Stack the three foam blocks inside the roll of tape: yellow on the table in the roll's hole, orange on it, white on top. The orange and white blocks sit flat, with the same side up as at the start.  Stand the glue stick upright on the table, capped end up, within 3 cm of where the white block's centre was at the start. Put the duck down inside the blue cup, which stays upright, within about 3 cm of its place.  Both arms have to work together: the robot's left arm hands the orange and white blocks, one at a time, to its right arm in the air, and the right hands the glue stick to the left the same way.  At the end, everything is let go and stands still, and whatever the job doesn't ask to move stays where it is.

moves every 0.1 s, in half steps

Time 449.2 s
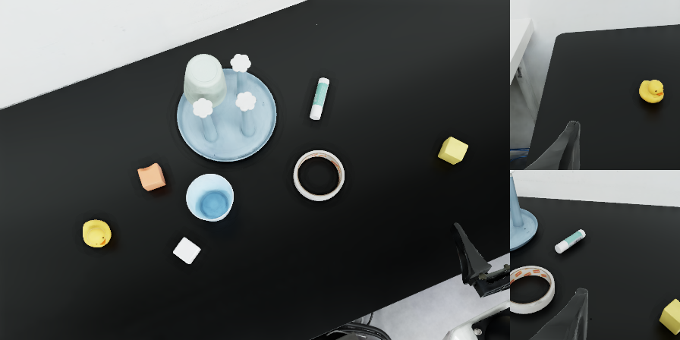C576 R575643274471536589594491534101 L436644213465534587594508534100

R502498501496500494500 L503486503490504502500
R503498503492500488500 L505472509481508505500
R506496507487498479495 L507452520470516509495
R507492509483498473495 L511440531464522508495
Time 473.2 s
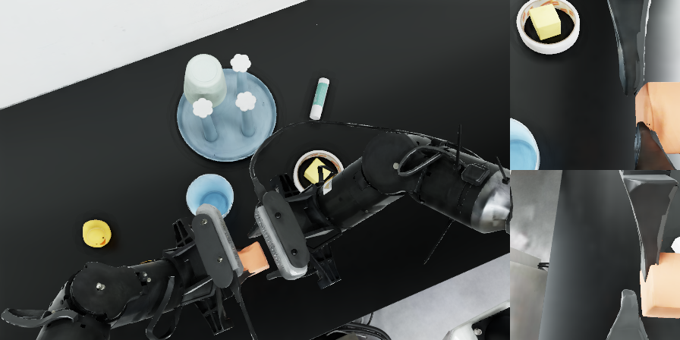C576 R500648260442575467459508591050 L493653258565574519538490408025

R492520499
R495516502
R497512503
R498512504
R498512504
R498510504
R498510504
R498510504
R498510504
R498510504
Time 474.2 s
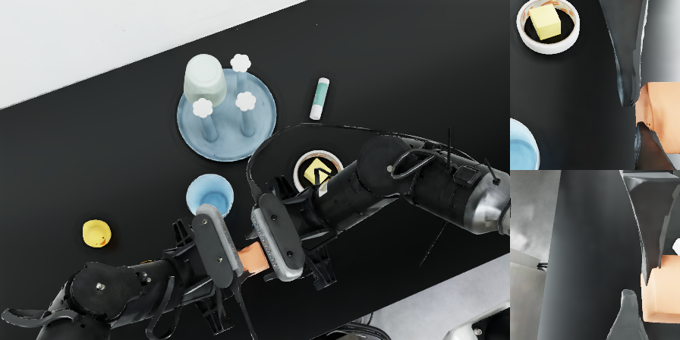C576 R499649260442575467459508591050 L493653258565574519538490408025

R499508502
R499506502
hold
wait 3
R501502498500500500495
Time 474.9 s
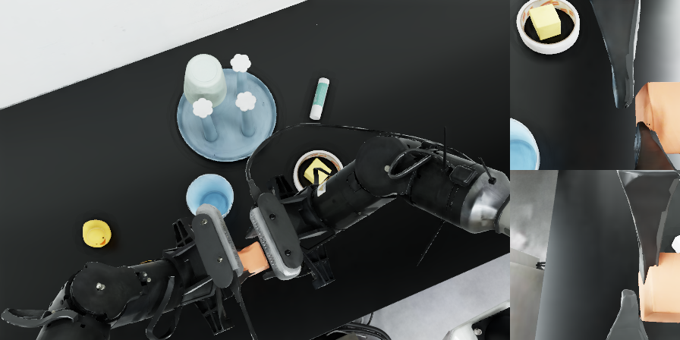C576 R499650260443575468460509591050 L493653258565574519538490408025

R501500498500500500495
R501500498500500500492
R500500500500500500492
R500500500500500500492
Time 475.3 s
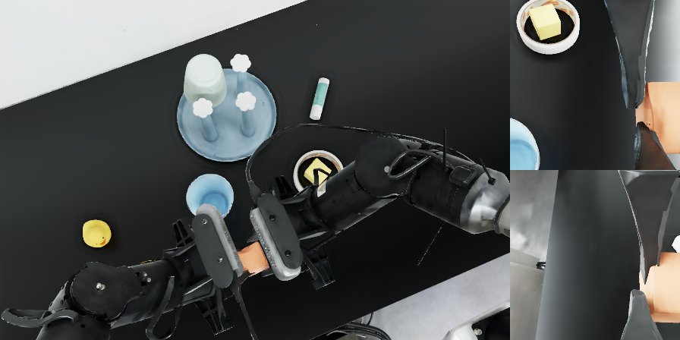C576 R499650260443575468460509591039 L493653258565574519538490408025

R500500500500500500492
R500500500500500500492
R500500500500500500492
R500500500500500500492
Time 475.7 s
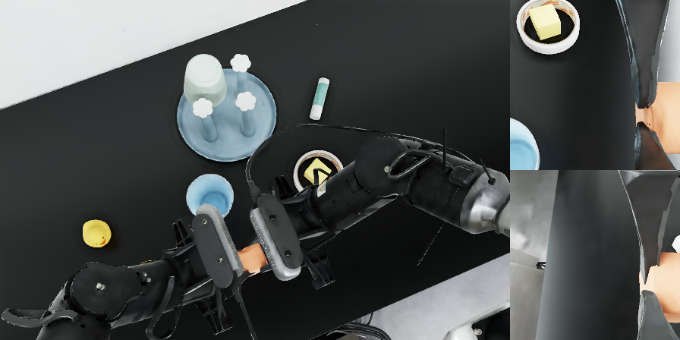C576 R499650260443575468460509591028 L493653258565574519538490408025

R500500500500500500492
R500500500500500500492
R500500500500500500492
R500500500500500500495
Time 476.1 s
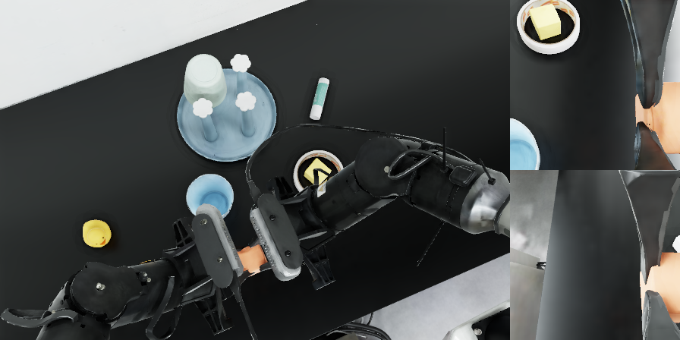C576 R499650260443575468460509591025 L493653258564574519538490408025

R500500500500500500495
R500500500500500500506
hold
hold
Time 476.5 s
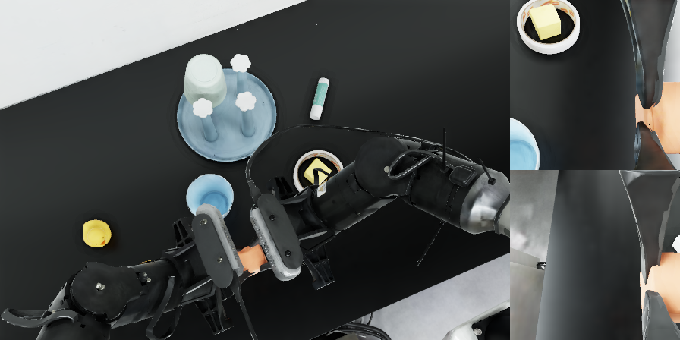C576 R499650260443575468460509591025 L493653258564574519538490408025

hold
L500500500500500500527
L500500500500500500527
L500500500500500500516
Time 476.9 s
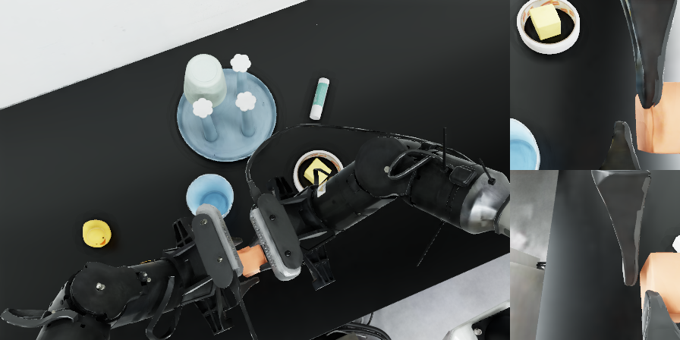C576 R499650260443575468460509591025 L493653258564574519538490408050

hold
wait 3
R512488507 L485482496
R523478517502502496500 L469466491
R534498523504512486500 L451486483494494515500
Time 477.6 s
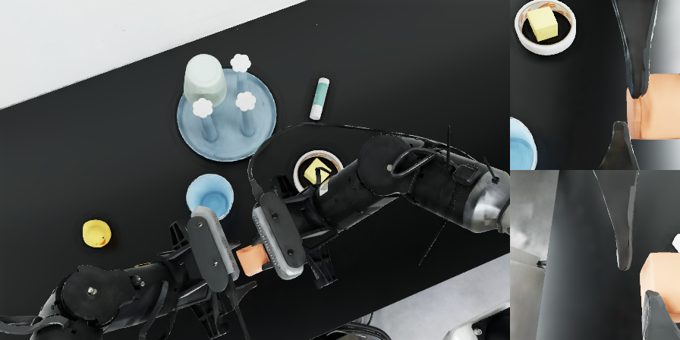C576 R500650261443576468460509591025 L492651257565574518538489408051

R541518531507522479500 L435516479490488528500
R540538534509528473500 L433548480487484540500
R538552538514532473500 L431568483489482545500
R535554541516534474500 L434576491495480548500
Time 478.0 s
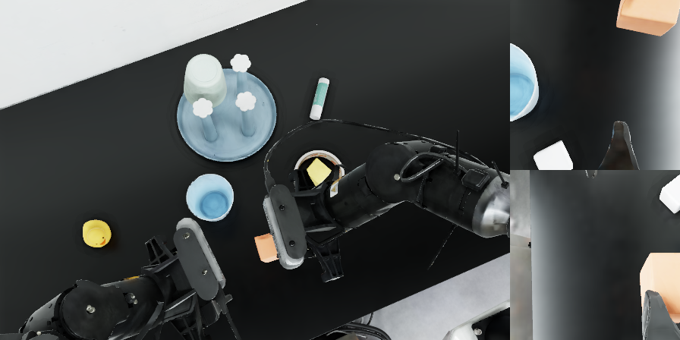C576 R506656265451584479475510596025 L482657252548586515546490412051

R534552543518534477500 L438576497501482548500
R532548542521534481500 L441568505509484550500
R531546544522534484500 L443562510516486548500
R530540548525534487500 L447552521522488544500
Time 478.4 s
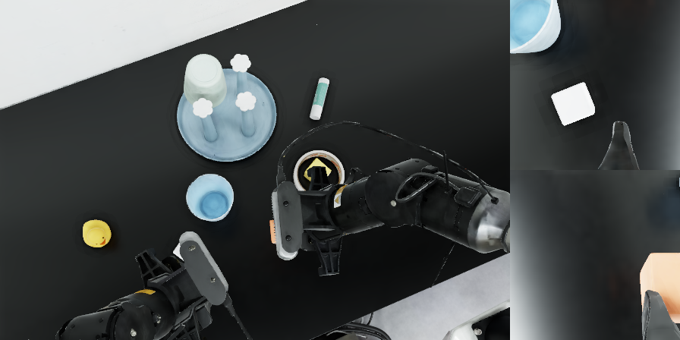C576 R511665271458591496495502600025 L474668250523595520554505416051

R529534549527534488500 L452542530528490540500
R527528553527534494500 L457532538532492531500
R525524554527534498500 L460526542534494523500
R523520558524534506500 L462522549537494510500
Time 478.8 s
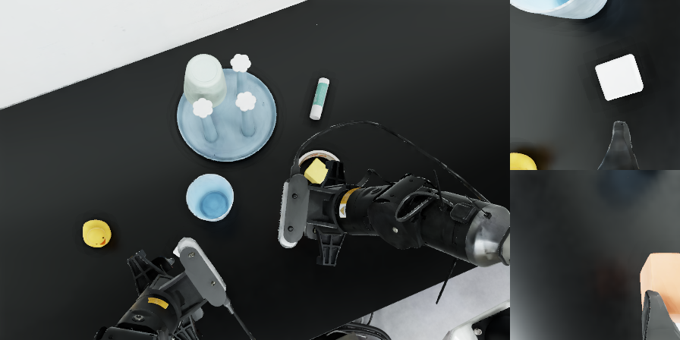C576 R516670279463592516514488598025 L467673254505594534555526421051

R523516558522534509500 L464520554540492498500
R523512558517534516500 L463520551540490487500
R524508560515536520500 L458518547540488482500
R528504562516536522500 L467516531532490472500
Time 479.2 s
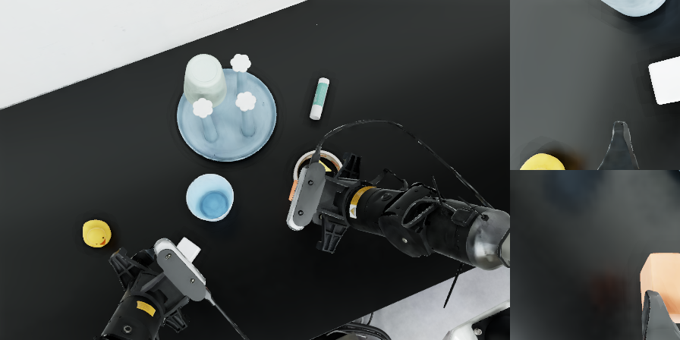C576 R520673286461587531532481593025 L460677260506585552562538432051

R529500560516536524500 L475514518523492466500
R527498553511536529500 L485512504514492458500
R526496546511530531500 L496512494506494455500
R515494530508520523500 L504506495504496465500
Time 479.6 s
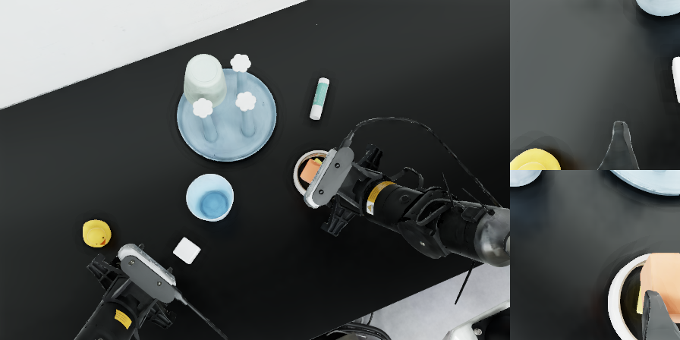C576 R524674293457579544552482584025 L456679260518579559574529439051

R510492522502516525500 L512506488502498466496
R508492517500514526500 L513506484500498465500
R507492514498514525500 L512504483500498465500
R503492508498510521500 L514502482500500470500
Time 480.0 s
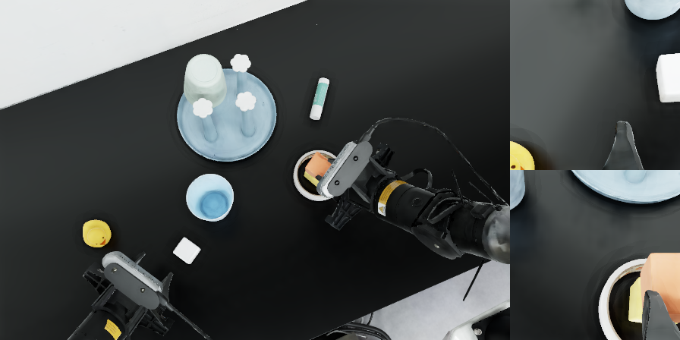C576 R526673296452574547560489579025 L457680257529576559579516440048

R502492505497508518500 L518500484500502474500
R502494505497506518500 L518500484500502474500
R503494503496506520500 L518500484498500475500
R503494503497506518500 L515498485498500475500
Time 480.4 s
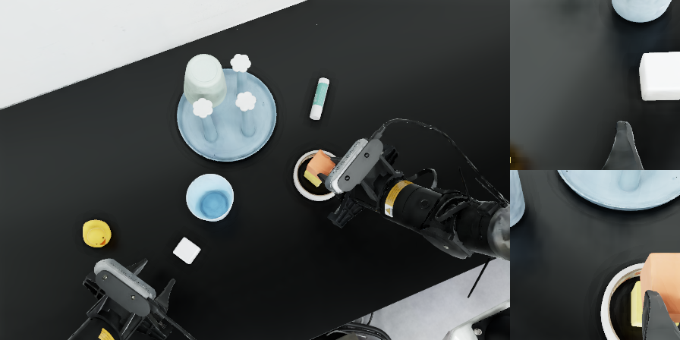C576 R527673296448571547564496577025 L458680255536573558581506441048

R501494503497504512500 L513498490499502482500
R499494502499502506500 L511498494501502487500
R499496502 L512498497501502492500
R499496502 L510500498502502494500
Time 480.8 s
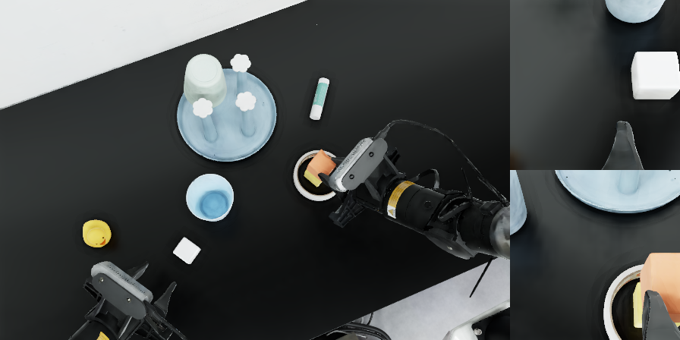C576 R527673296446570547565499576025 L459680254539572558581503442048

R498496504 L509500499502502494500
R498496504 L508498501502502494500
R498494504 L508498501502502494500
R498496504 L508498501502502494500
R498496504 L508498501502502494500
R498494504 L508498501502502494500
R498494504 L508498501502502494500
R498496504 L508498501502502494500
R498496504 L508498501502502494500
R498494504 L508498501502502494500
